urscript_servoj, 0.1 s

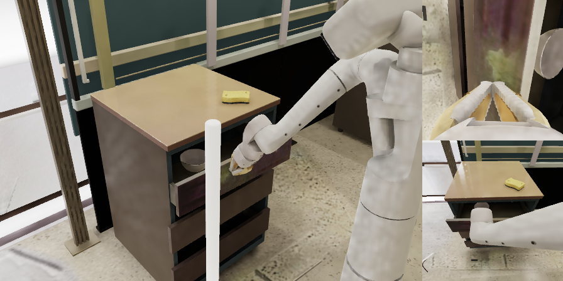R joints 10 15 42 114 -57 45 -1, 565 18 -159, 55 2 -84, 84 3 55, 0. Camera -280 867 685, 65 -57 -51, -66 -75 0
servoj([0.1801, 0.2672, 0.7390, 1.9881, -0.9893, 0.7832, -0.0227])
rq_move(255)

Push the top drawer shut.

servoj([0.1965, 0.3301, 0.6779, 1.8975, -1.0241, 0.7777, -0.0568])
